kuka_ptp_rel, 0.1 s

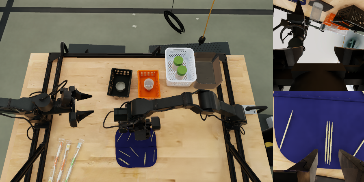R joints 3 136 111 -66 -12 -92, -57 -10 25, -20 -3 -98, -8 100 -1, 27. L joints -1 18 1 6 -12 -19, 29 206 160, 18 -97 -17, 93 23 -28, 80. Camera -273 -2 1023, 39 1 -92, 1 -100 -1

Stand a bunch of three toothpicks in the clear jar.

R: PTP_REL {A1 -0.12, A2 -0.02, A3 -0.36, A4 0.22, A5 0.01, A6 -0.67}
R: GRIP(25.8)
